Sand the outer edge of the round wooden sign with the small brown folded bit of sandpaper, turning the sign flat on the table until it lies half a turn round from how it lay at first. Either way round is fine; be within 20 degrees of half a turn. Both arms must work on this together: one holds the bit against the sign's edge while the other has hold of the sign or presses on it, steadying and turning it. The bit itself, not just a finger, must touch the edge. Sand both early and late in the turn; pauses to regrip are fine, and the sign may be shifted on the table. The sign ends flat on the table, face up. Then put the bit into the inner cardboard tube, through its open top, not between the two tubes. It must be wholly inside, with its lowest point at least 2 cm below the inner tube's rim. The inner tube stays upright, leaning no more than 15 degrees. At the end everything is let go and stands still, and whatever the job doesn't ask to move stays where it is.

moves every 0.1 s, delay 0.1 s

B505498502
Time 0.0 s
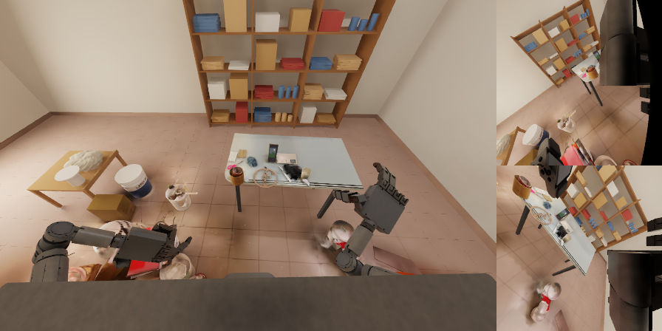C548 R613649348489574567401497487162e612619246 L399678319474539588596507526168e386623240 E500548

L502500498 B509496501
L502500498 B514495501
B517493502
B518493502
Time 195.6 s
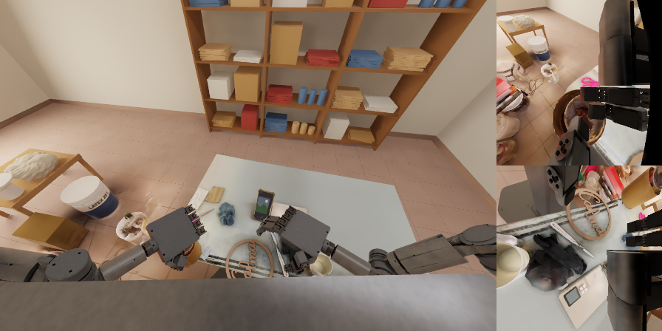C548 R527670300486598488512489401123e629599281 L430670309451586511516496599013e349588279 E500548

R503493500
hold
L500500500500500500507
L500499500500500500507
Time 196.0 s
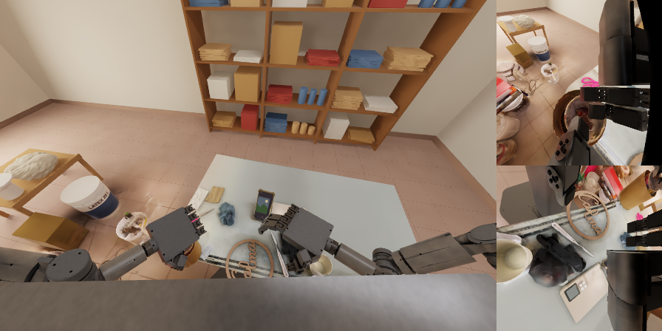C548 R528668300486598488512489401123e631598281 L430670309451586511516496599015e349588279 E500548

L500498500500500500509
L500497500500500500507
L500497500500500500506e502495506
Re503503495 L500496500e502494507
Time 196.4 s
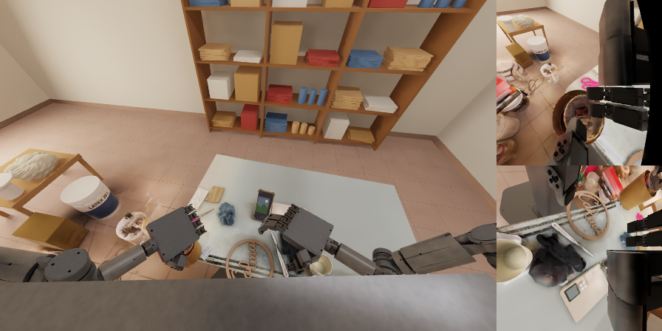C548 R528668300486598488512489401123e631598280 L430669309451586512516496599031e349587280 E500548

Re503504494 L500494501
L500493501
L500490500500500500505
L500488500500500500505
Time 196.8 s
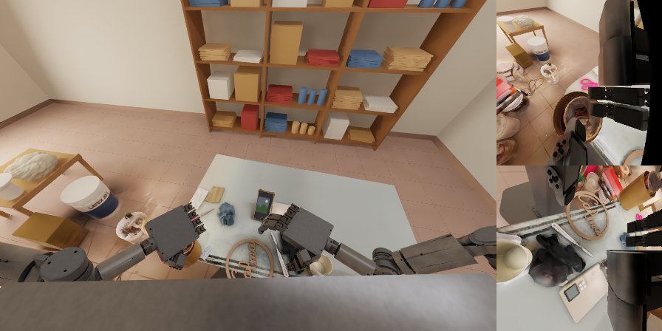C548 R528668300486598488512489401123e631598280 L431666309451587512516496599036e350585282 E500548

L500487501
L500486501
L500490500
L501490499500500500527
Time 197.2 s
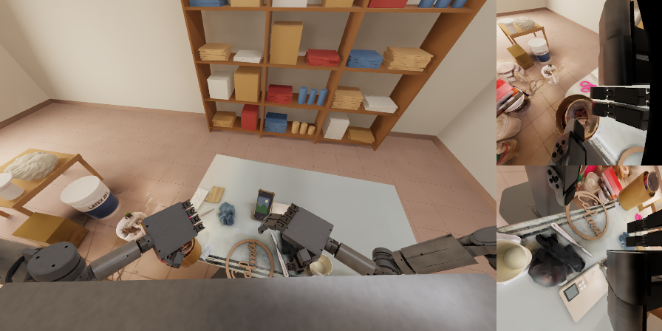C548 R527668301486598488512489401123e631598279 L431660309451587512517496599038e349581283 E500548

L501488498500500500527
L501487498500500500508
L501488498
L501489499e496499497
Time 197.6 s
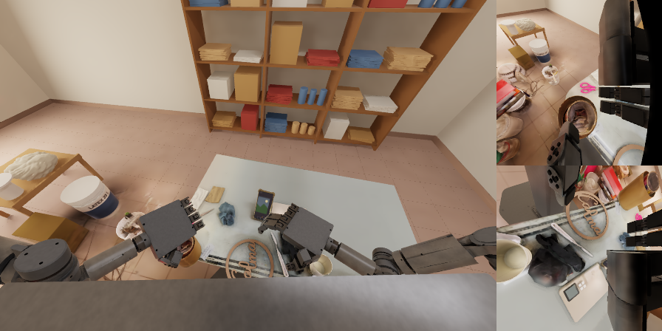C548 R527668301486598488512489401123e632598279 L431656308451586511516496599066e349579284 E500548

L501490499e495500495
L501491499
L501495499
L501495499500501500540
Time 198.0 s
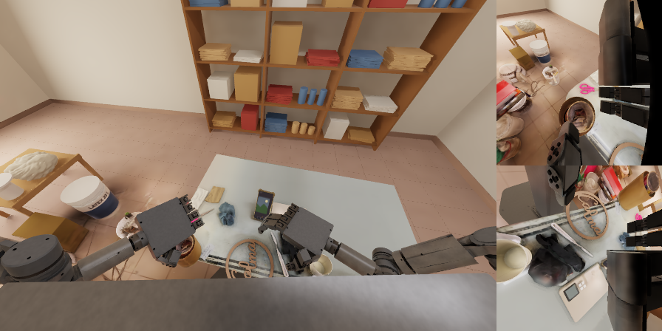C548 R527668301486598488512489401123e632598279 L431652307451587511516496599066e348577284 E500548

L501494498500501500540
L501494499501500500519
L501494499501500501508
L501494498
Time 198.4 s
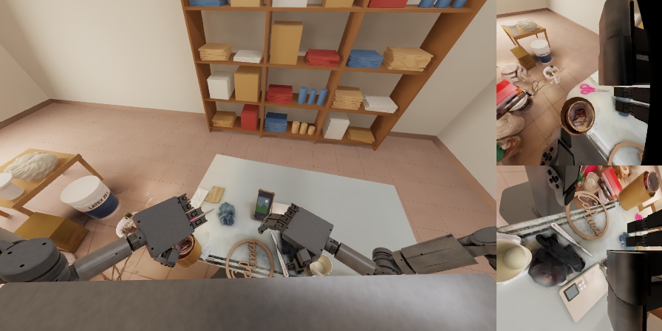C548 R527668301486598488512489401123e632598279 L432649307451587511515496599114e353571290 E500548

L501495499
Re501500496 L500495499
L501496499e503493502
L501496499
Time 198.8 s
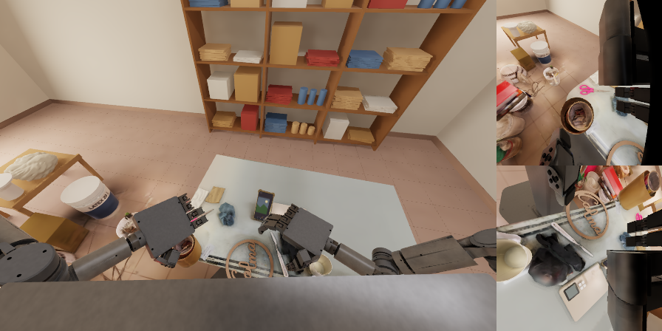C548 R528669301486598488512490401123e631599279 L432649306451586512516496599114e358568294 E500548

Re501500499 L500495498
R500503500 L500497499
R500503500 L500497499
R500503500 L500497500
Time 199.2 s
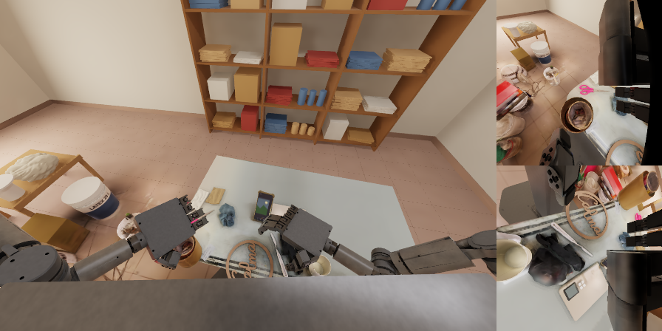C547 R531669300486598488513490401123e634598278 L435648304451586511515496599114e362567292 E500548

L500497500
L500497499
L500497499
L500497499
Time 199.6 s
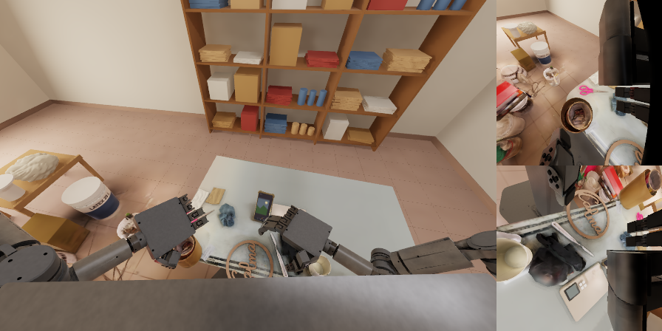C547 R531670300486598488513490401123e634599278 L435647304451586511515496599114e363566292 E500548

L500496500
L500497499
L500497499
L500497499
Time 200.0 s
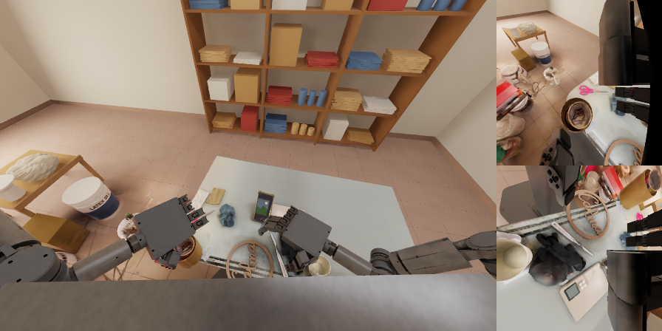C547 R531671300486598488513490401123e634599278 L436647304451586511515496599114e364566293 E500548

L500498500
hold
hold
hold
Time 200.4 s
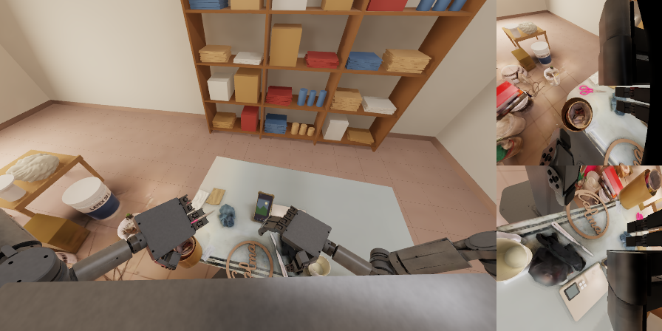C548 R533667298486598488514490401123e636595277 L438643301451586511514496599114e366562290 E500548

hold
hold
hold
hold
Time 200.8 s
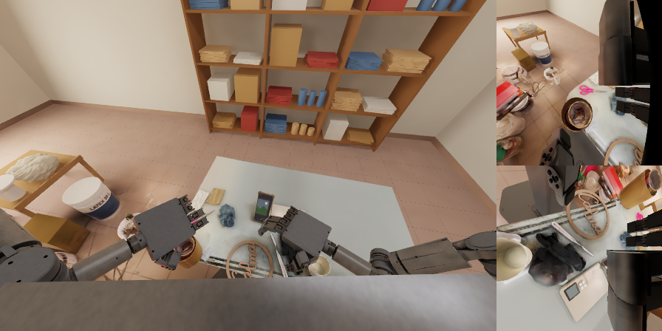C548 R533667298486598488514490401123e636595277 L438643301451586511514496599114e366562290 E500548

hold
hold
hold
hold
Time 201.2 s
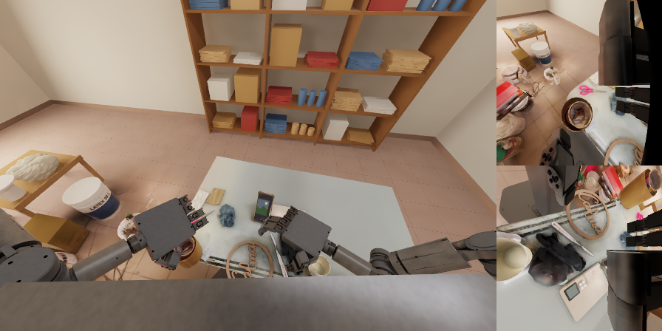C548 R533667298486598488514490401123e636595277 L438643301451586511514496599114e366562290 E500548

hold
hold
hold
hold
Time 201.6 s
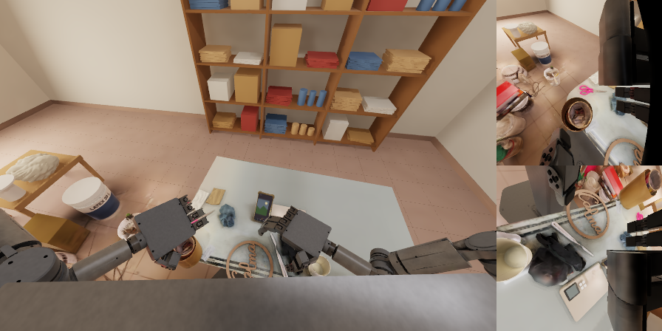C548 R533667298486598488514490401123e636595277 L438643301451586511514496599114e366562290 E500548

done
